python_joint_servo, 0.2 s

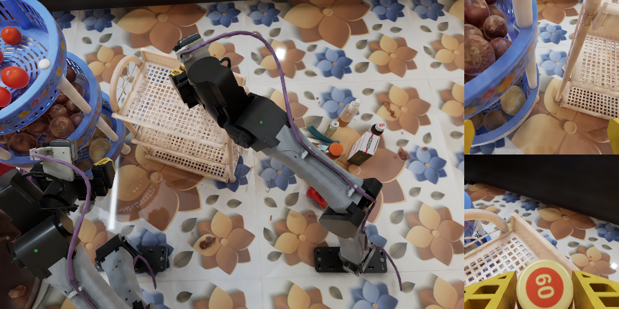R joints 55 118 135 -41 20 8, 376 122 394, 78 51 -38, 55 -84 0, 36. L joints 39 40 64 -66 33 24, 194 353 305, 83 -3 -56, -2 -100 2, 93. Camera -26 23 987, 33 0 -94, 0 -100 0
right.servo_j([0.956, 2.060, 2.362, -0.715, 0.347, 0.145])
right.gripper.move(0.036)
left.servo_j([0.683, 0.707, 1.120, -1.144, 0.576, 0.426])
left.gripper.move(0.093)

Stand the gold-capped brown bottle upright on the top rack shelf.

right.servo_j([0.959, 2.062, 2.360, -0.703, 0.360, 0.137])
right.gripper.move(0.031)
